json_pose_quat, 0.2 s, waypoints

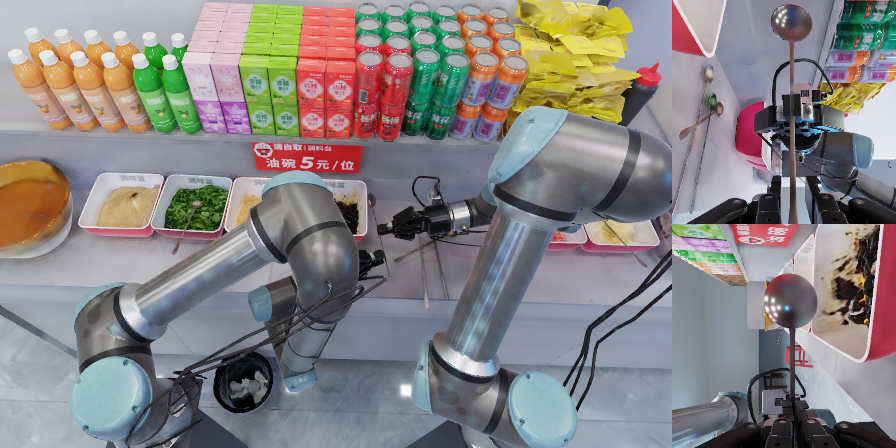R 444 -125 171, -17 98 -14, 3 -14 -99, 5. L 363 -113 170, 43 -90 0, 0 0 100, 23. Camera -132 1 1052, 56 -1 -83, 2 -100 3
{"right": {"position": [0.444, -0.125, 0.171], "rotation": [0.653, -0.752, -0.067, 0.056], "gripper": 0.005}, "left": {"position": [0.363, -0.113, 0.170], "rotation": [0.689, 0.691, 0.156, 0.156], "gripper": 0.023}}

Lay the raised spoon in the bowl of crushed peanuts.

{"right": {"position": [0.445, -0.124, 0.171], "rotation": [0.655, -0.751, -0.070, 0.054], "gripper": 0.000}, "left": {"position": [0.365, -0.117, 0.170], "rotation": [0.691, 0.690, 0.153, 0.154]}}
